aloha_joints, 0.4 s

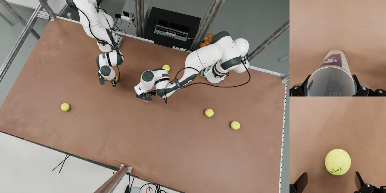R joints 11 3 21 -147 2 135 91, 318 -321 95, -23 -11 -97, -84 -49 26, 89. L joints -38 26 -18 -100 9 124 -60, 394 1 192, -1 -1 -100, 2 -100 1, 76. Camera 779 107 1433, -28 -9 -96, -30 95 0
[-0.657, 0.454, -0.321, -1.747, 0.165, 2.173, -1.048, 0.85, 0.192, 0.049, 0.364, -2.560, 0.032, 2.361, 1.589, 0.99]

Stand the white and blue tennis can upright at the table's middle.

[-0.662, 0.460, -0.312, -1.744, 0.175, 2.172, -1.054, 0.40, 0.191, 0.035, 0.360, -2.589, -0.003, 2.391, 1.595, 1.00]
